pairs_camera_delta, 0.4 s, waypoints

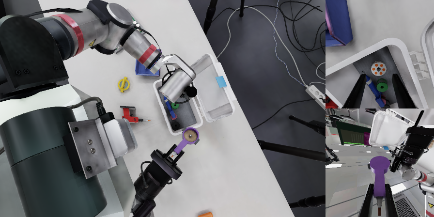R 49 142 643, 62 -78 -9, -74 -62 26, 20. L 55 -79 869, 2 1 100, 99 11 -2, 56. Camera 918, 0 -15 -99

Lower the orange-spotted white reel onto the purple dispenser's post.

R: rotation rx=+0.0 ry=+0.1 rz=+0.0 grip=-20 | L: position x=+0 y=+1 z=+9 rotation rx=-0.1 ry=-2.8 rz=-15.8 grip=+1
